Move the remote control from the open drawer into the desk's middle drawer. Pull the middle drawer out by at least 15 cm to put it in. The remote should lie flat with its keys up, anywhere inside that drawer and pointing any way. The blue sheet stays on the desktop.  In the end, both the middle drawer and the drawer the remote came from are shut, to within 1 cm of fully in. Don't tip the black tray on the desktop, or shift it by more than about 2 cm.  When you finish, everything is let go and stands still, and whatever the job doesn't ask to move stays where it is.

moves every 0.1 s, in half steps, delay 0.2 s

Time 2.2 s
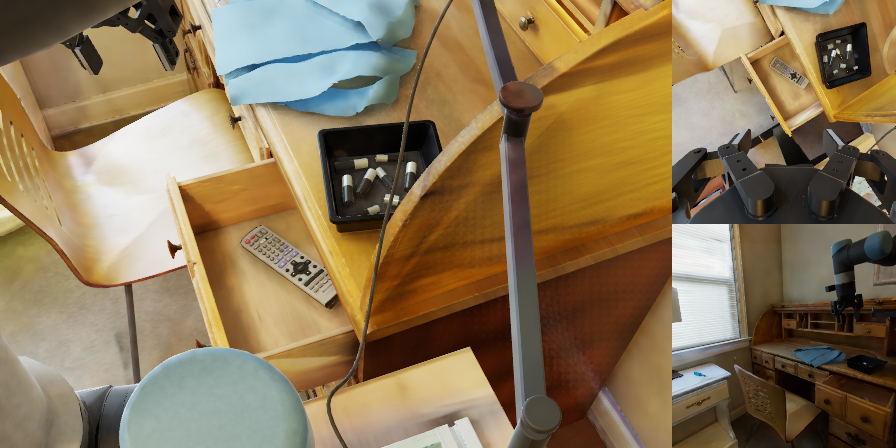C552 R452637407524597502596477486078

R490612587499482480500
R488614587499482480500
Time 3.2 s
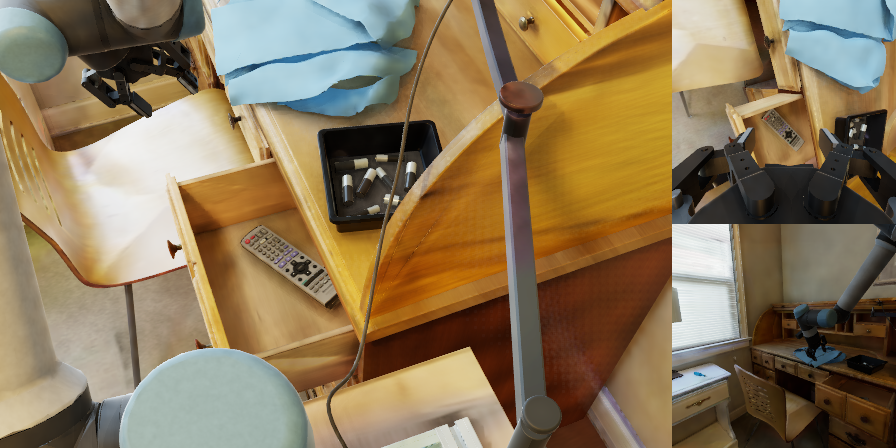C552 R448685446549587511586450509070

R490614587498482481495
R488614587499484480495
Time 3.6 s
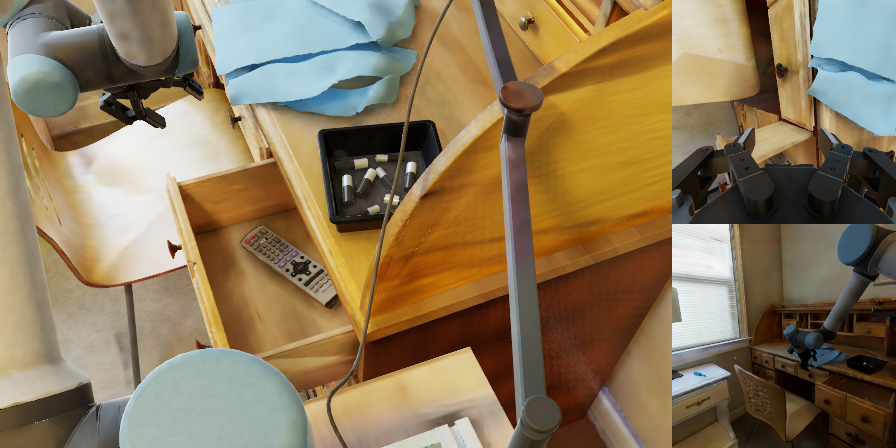C552 R446705463557580517578440518068

R493586559498486486500
R495566545498490490500
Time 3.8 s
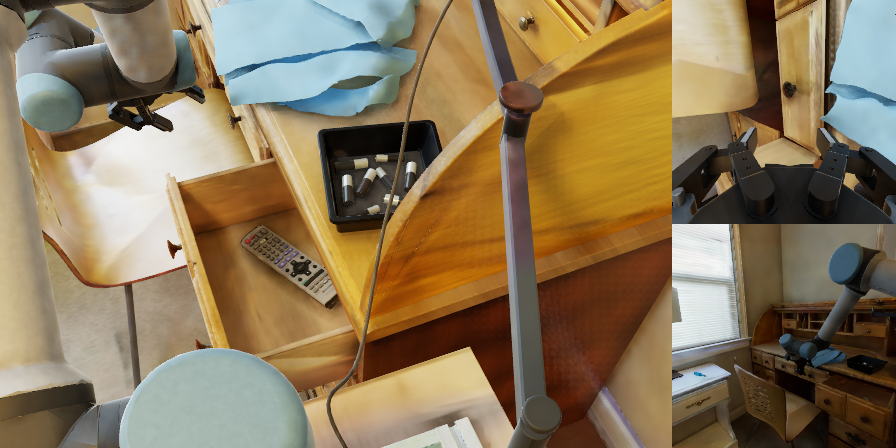C552 R445715471561577521574436521065

R496534520497496495500
R498518505
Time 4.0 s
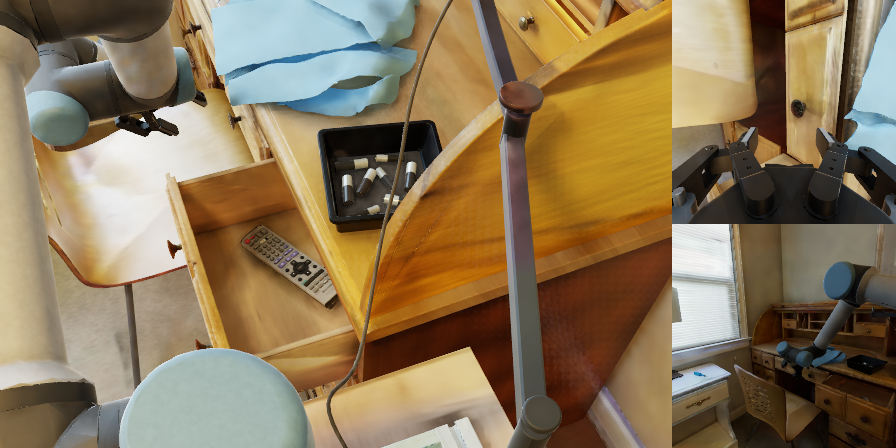C552 R444722477563574523570433524064

R500506496
R502506495
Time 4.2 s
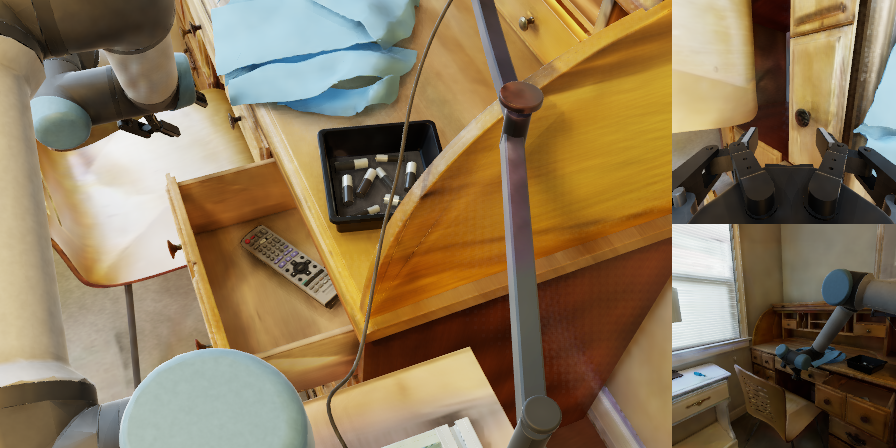C552 R444725479564573524569432525064

R502506495
R500504496
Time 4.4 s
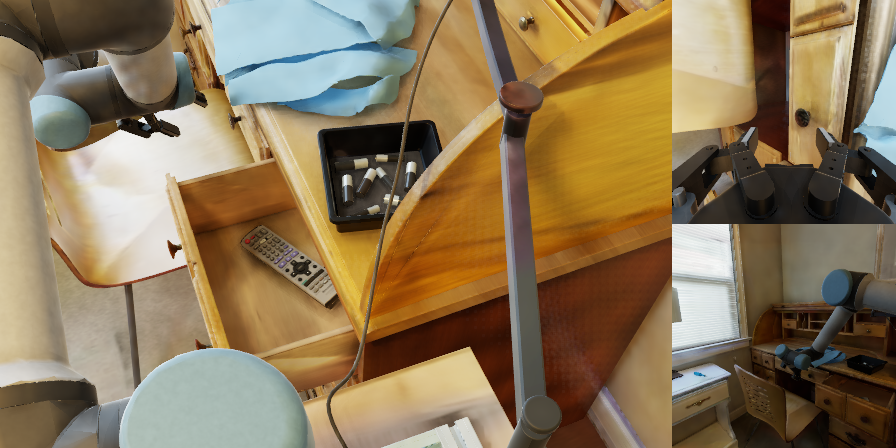C552 R444725479564573524569432525064

hold
hold
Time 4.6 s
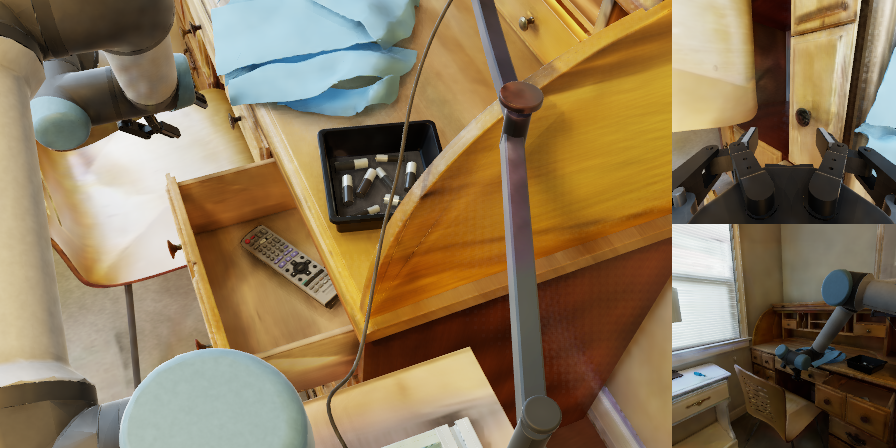C552 R444725479564573523569432526064

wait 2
R516510506
R533520513
R544528517
R544526517
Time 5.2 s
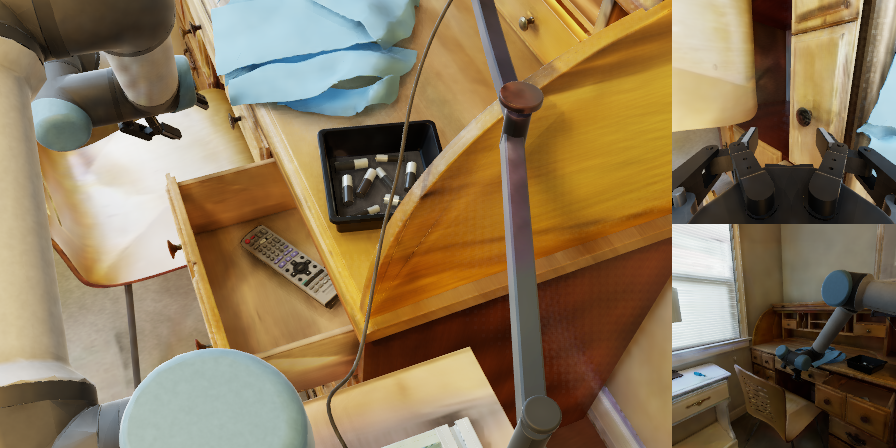C552 R445727479564573523568432526064

R539524517
R535522517
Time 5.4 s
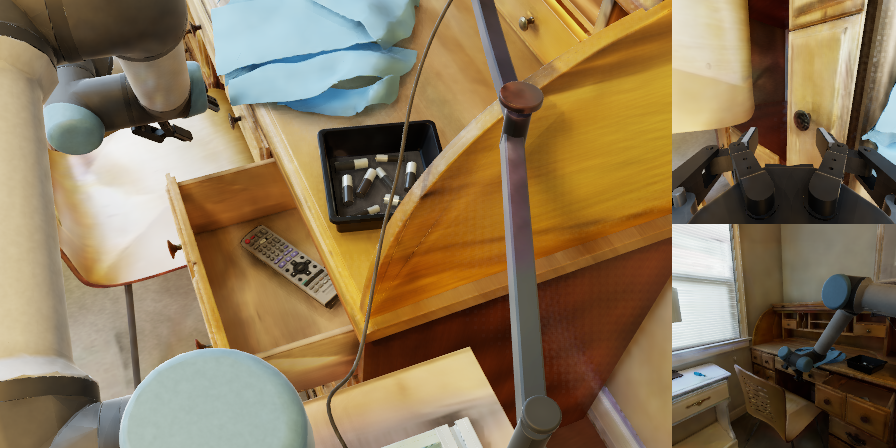C552 R449729481564573523568432526064

R523520511
R512518507
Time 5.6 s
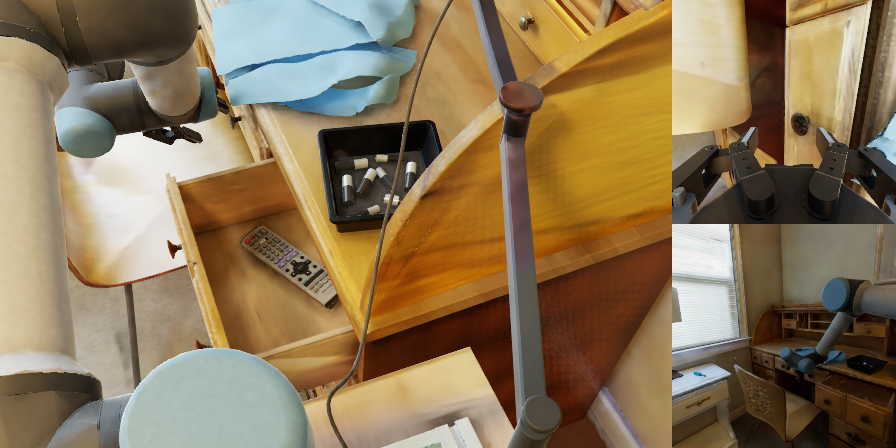C552 R453731482564573523568432526064

R507518506
R505518506
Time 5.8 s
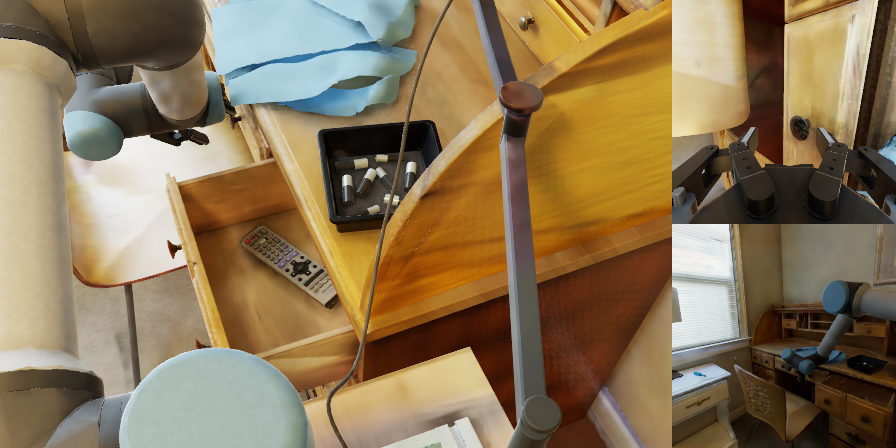C552 R455733482564573523568432526064

R504510505
R502502504
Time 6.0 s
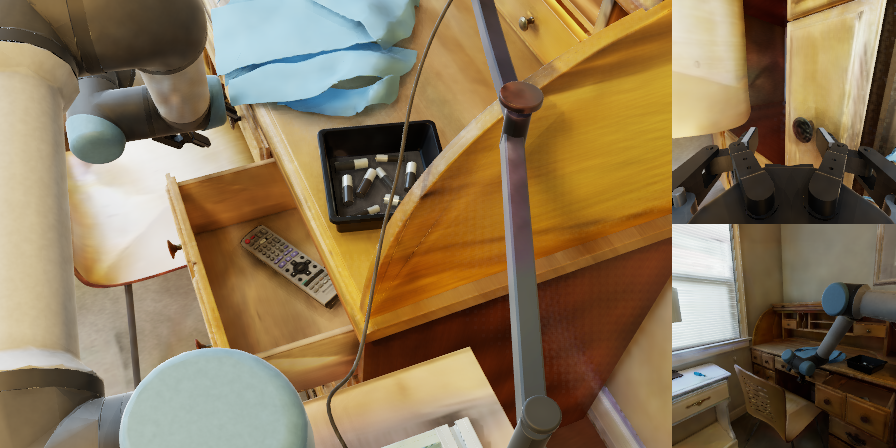C552 R455735483564573523568432526064

hold
R500498504
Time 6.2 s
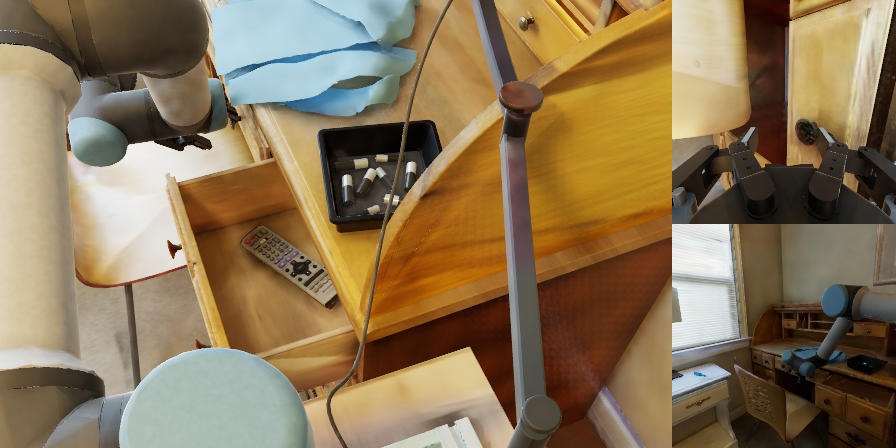C552 R455736483564573523568432526064

R500498504
R491498500501498502500
R483498493
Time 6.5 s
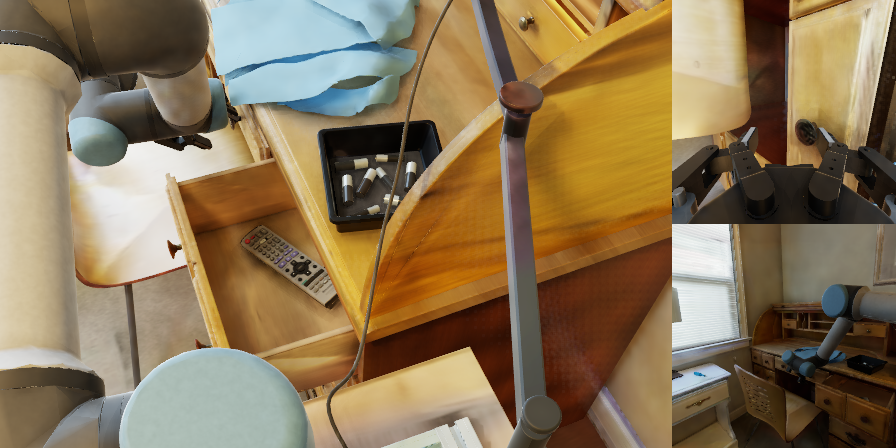C552 R455736483564573523568432526064

R465496488500498504500
R452496483498500505500
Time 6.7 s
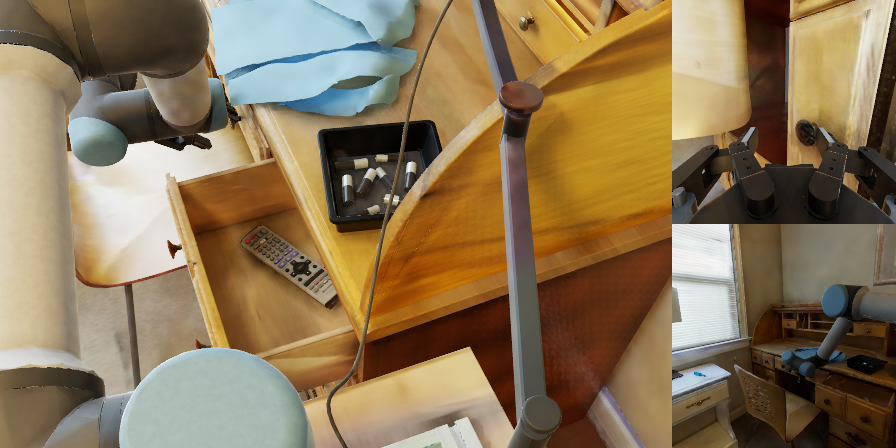C552 R455736483564573524569432526064

R432494477497500508500
R421494473496500511500
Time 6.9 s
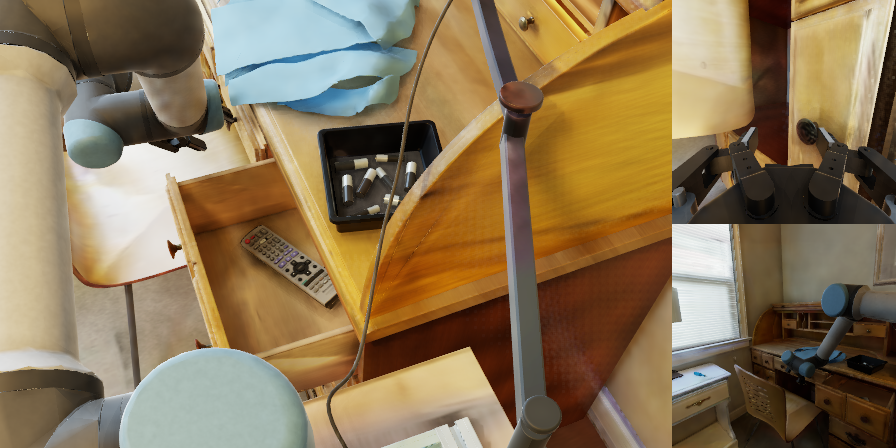C552 R452736482563574524569433527064

R404494466495500513500
R393492462495500513500
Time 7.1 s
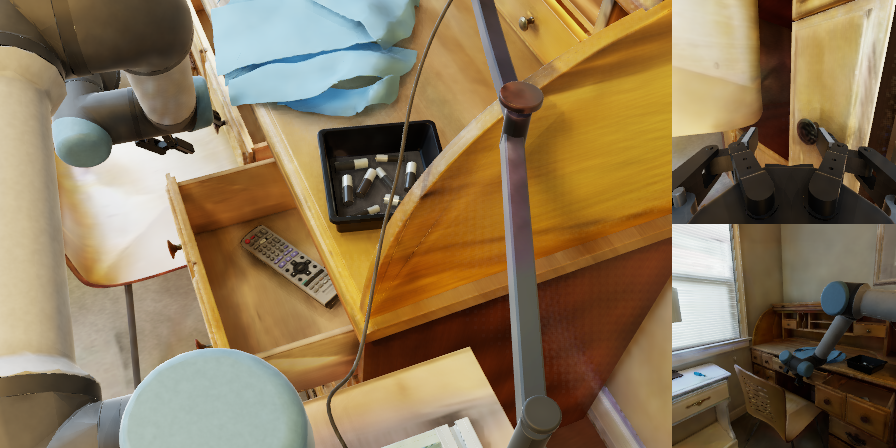C552 R446736479561576523571435527064

R385492459495500513500
R385492459495498513500
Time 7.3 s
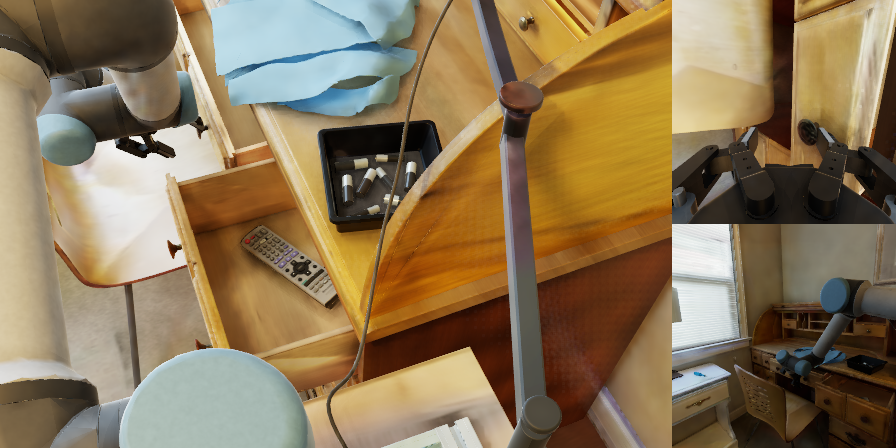C552 R438736476558579521573438528064

R396492463497498512500
R404492466497500512500
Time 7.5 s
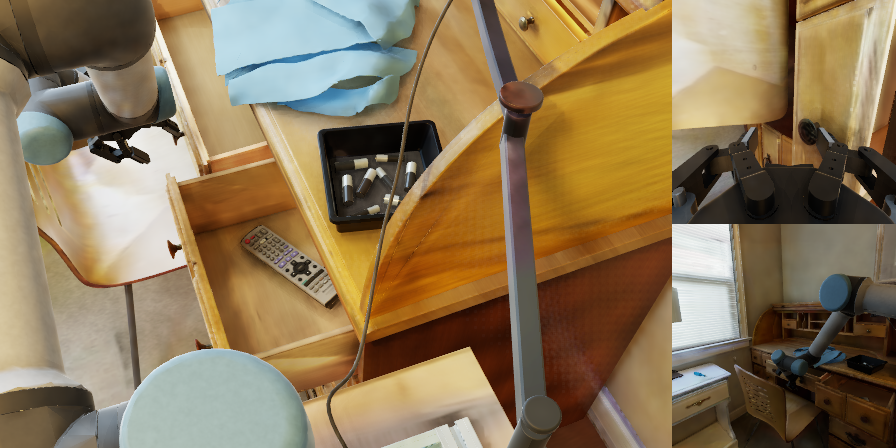C552 R428736473555581520576442529064

R420492472498500510500
R429492476498500510500
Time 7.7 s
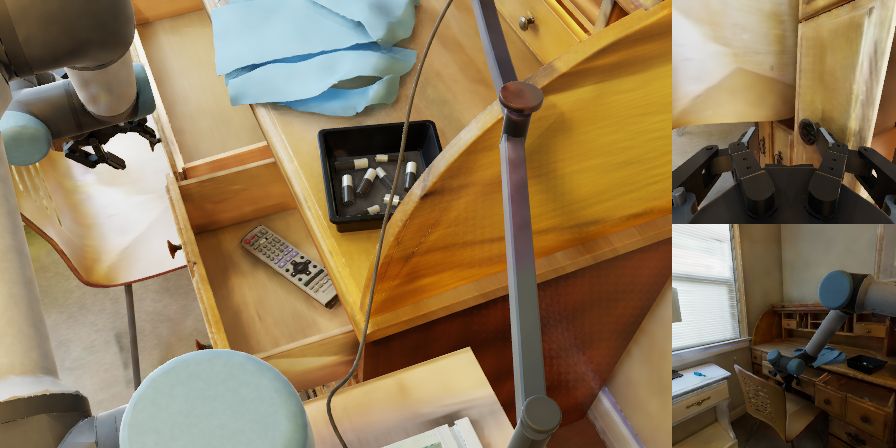C552 R420735469552583519578445530064

R448492483499498507500
R459492488498500505500
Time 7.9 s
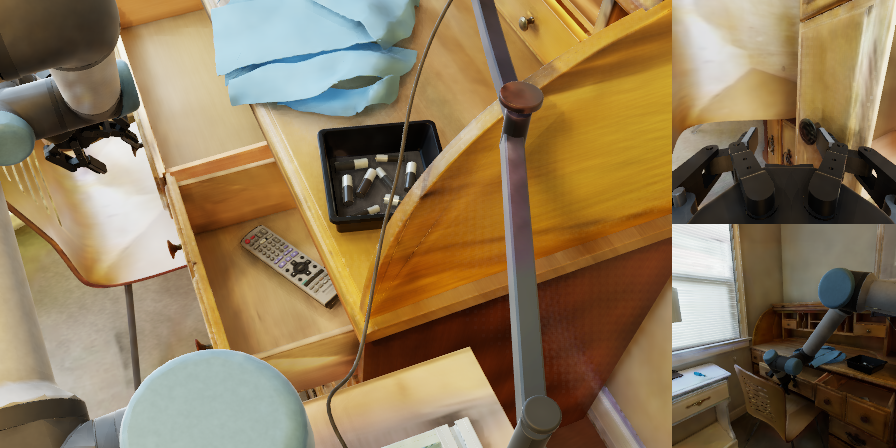C552 R413735466549585518579447530064

R476494496
R486494498
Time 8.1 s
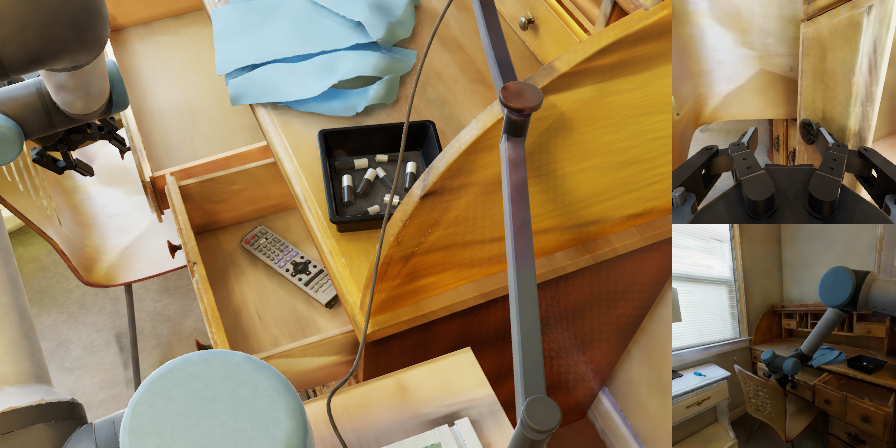C552 R409735465548586518580449531064

R494496501
R494496501
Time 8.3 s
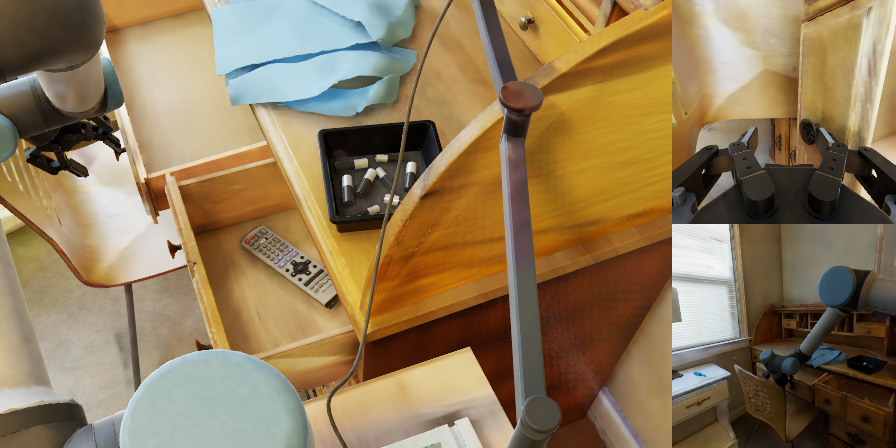C552 R407735464547586517581450531064

R494496501
R496496500
R496498500
hold
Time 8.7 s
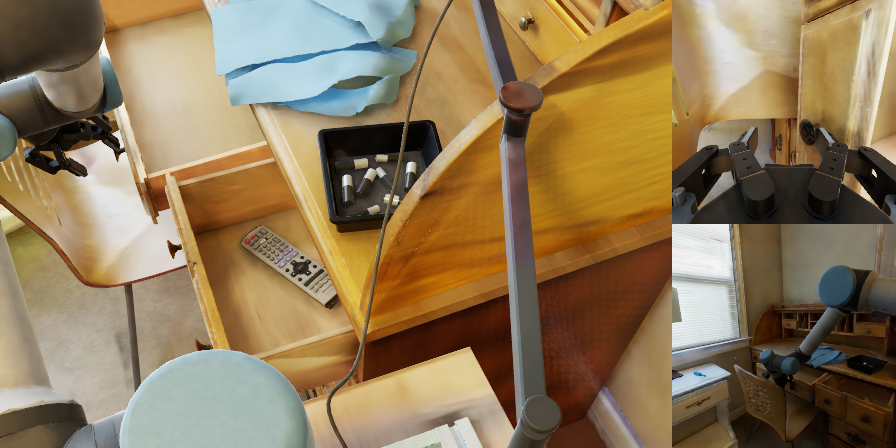C552 R407734465547586517581450531064

hold
hold
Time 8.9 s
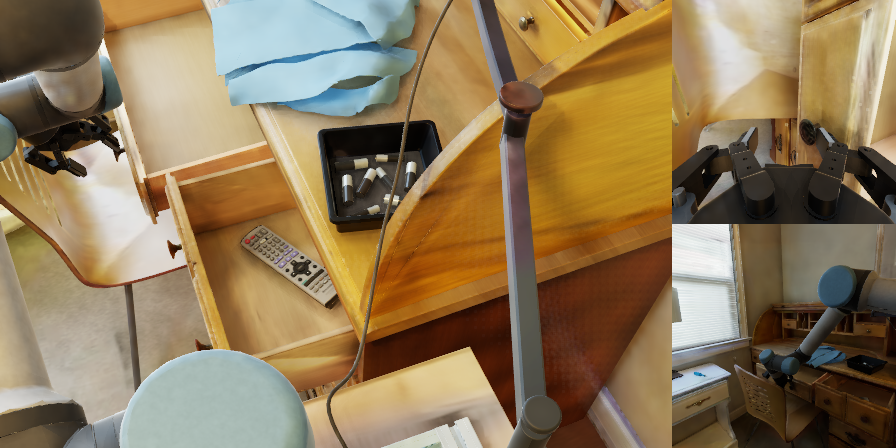C552 R407734464547587517581450531064

hold
R499474498
R496448497499500503500
R503414483494500516500
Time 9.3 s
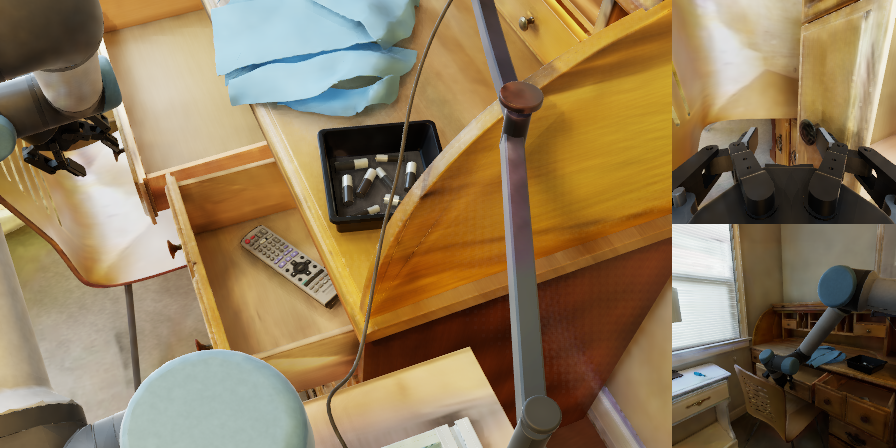C552 R406734464547587517581450531064

R509398473490500529500
R546398452487500537500
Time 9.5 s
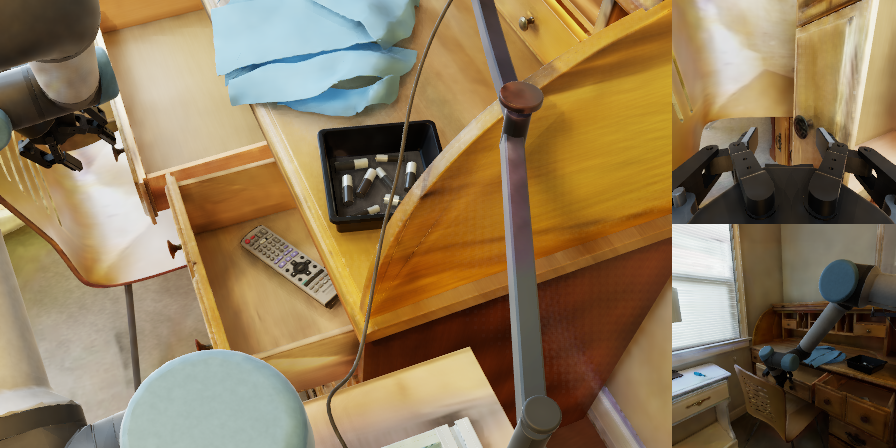C552 R406729464546587517582451531064

R574410442484500536500
R611450431487500528500
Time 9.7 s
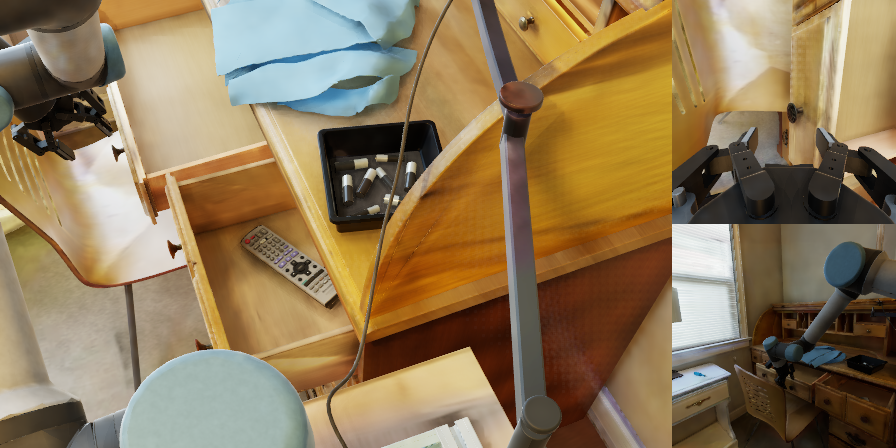C552 R407719460536592514586461533064

R624478434488500521500
R636500431490502516506
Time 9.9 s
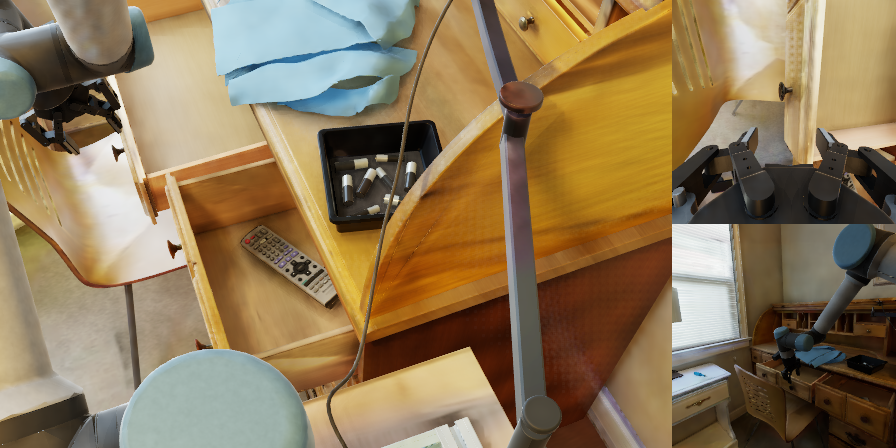C552 R415712454526596509590473535064

R636498431490502516506
R636498431493502517509
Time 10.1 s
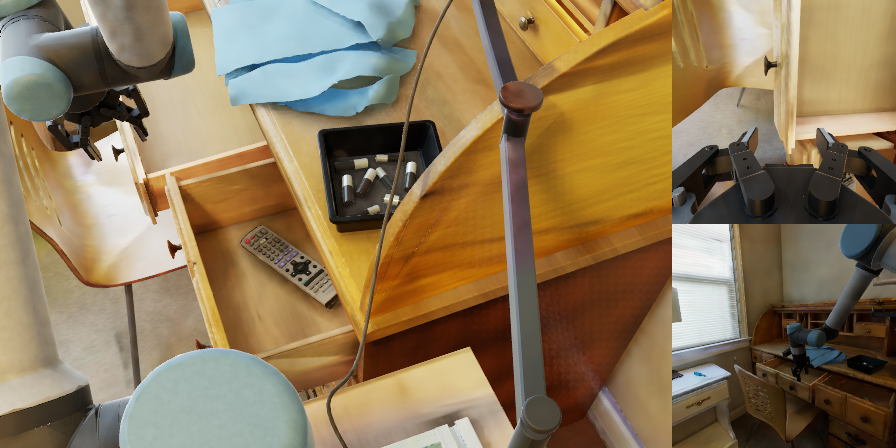C552 R426711448519598505591480536064

R634500432493500517500
R632504433492500515505
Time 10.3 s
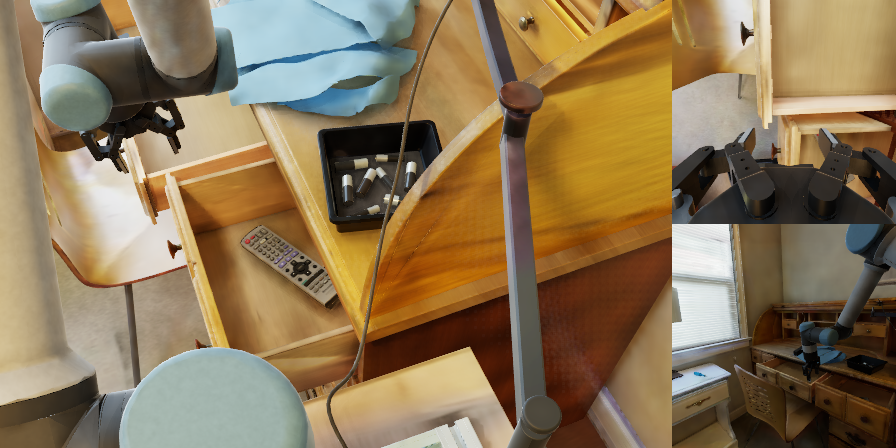C552 R438711441514599502592486535070

R627506433492500515500
R600534444494500512500
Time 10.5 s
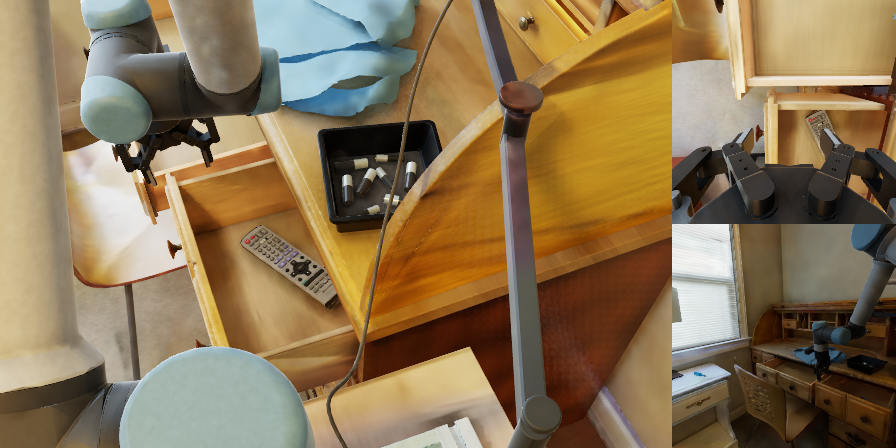C552 R450711435509600499593492536073

R572558452495500509500
R536574469
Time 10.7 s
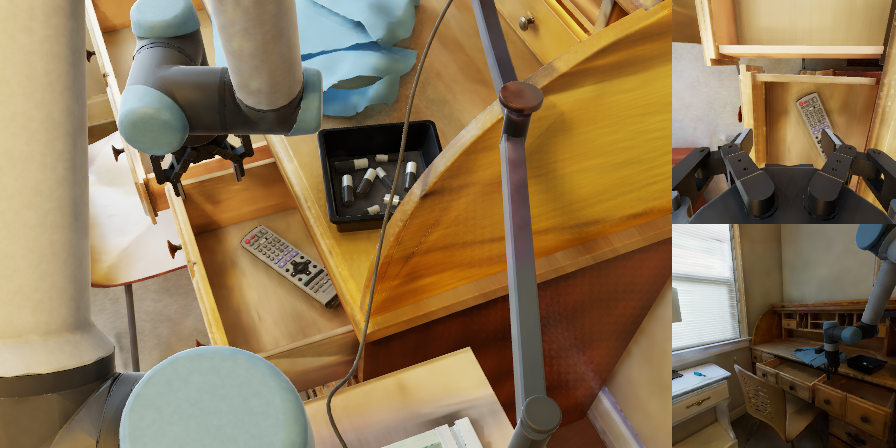C552 R461712429504600497593497536075

R520568477
R507542488
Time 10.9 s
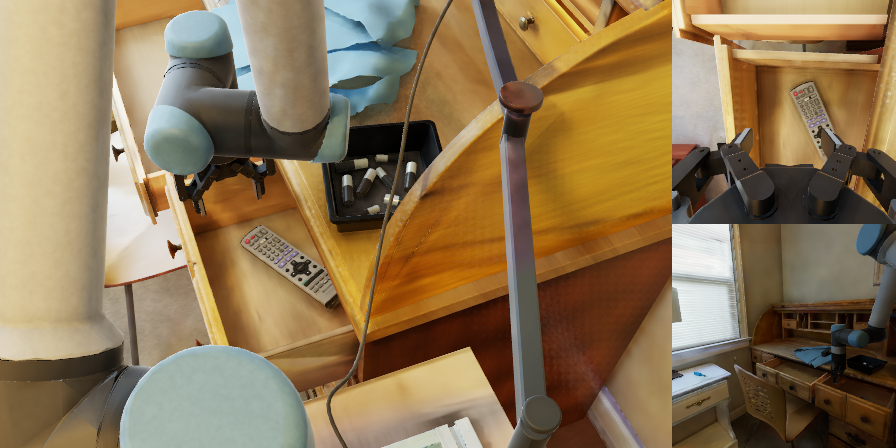C552 R466718425502600496593500536075

R506520493
R504504498
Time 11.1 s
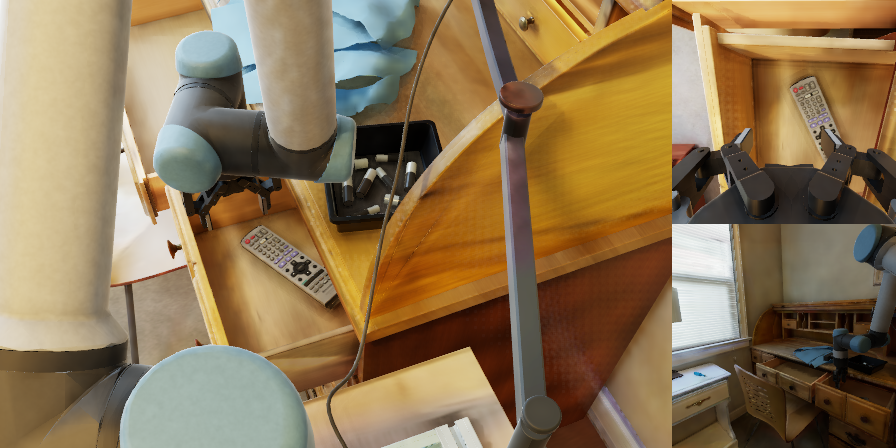C552 R467723424501600495593500536075

R504504498
R504502498
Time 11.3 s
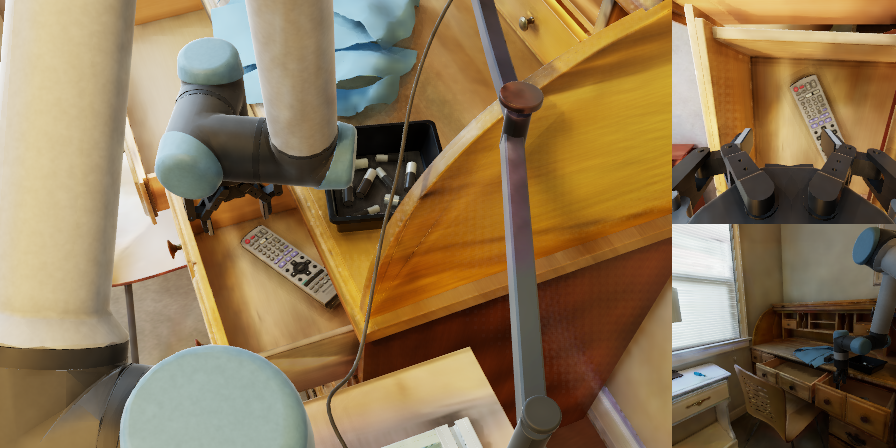C552 R468724423501600495593500536075

R504502498
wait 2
R488502494
R474502488
R456502481
R448500478
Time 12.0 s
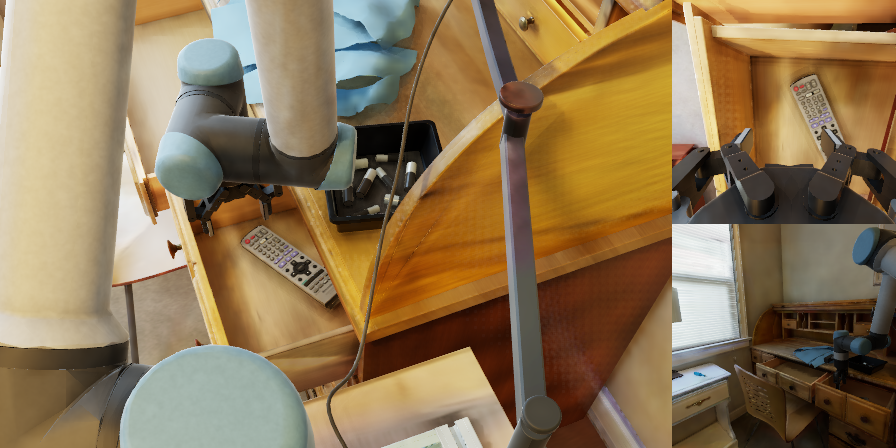C552 R467725423501600495593500536075

R434500474
R426500471
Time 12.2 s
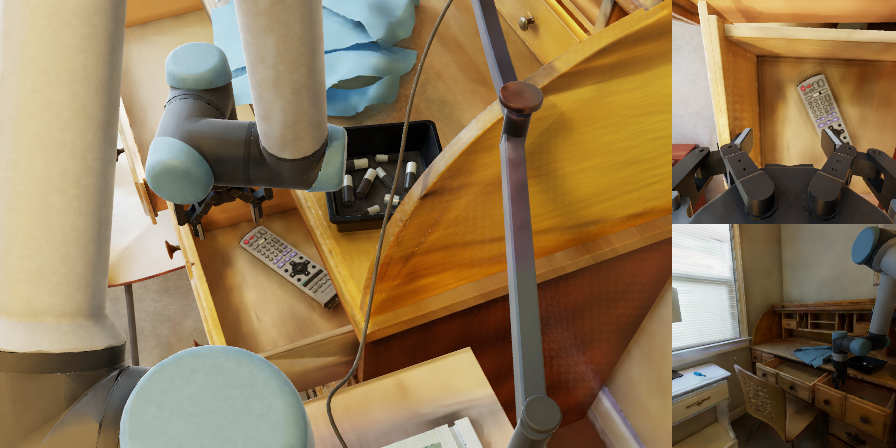C552 R463725421502600495593500536075

R435500475
R449498482
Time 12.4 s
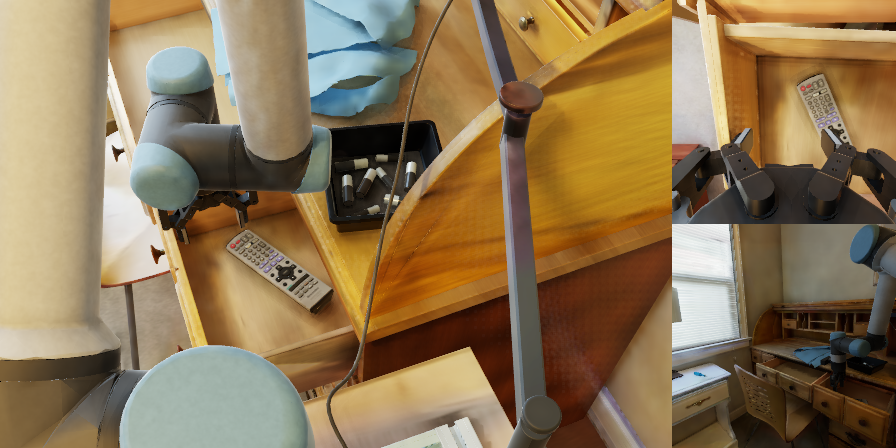C552 R457725419502600495593500536075

R473498491
R487498495
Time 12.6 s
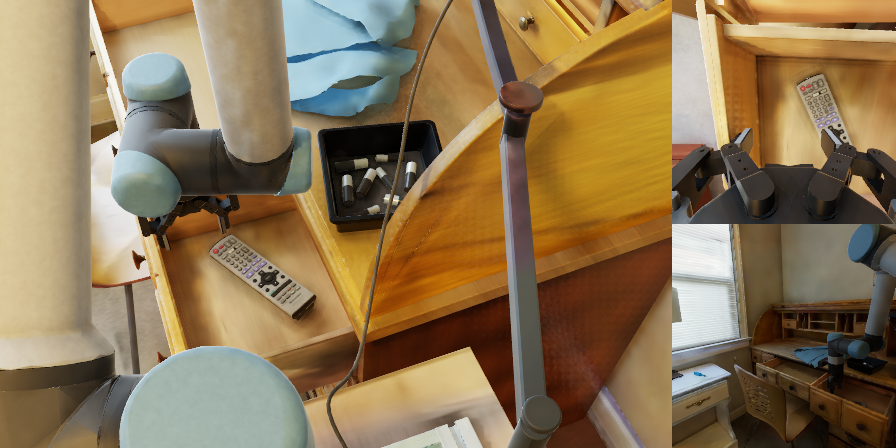C552 R452725417502600495593500536075

R497498499
R497498499
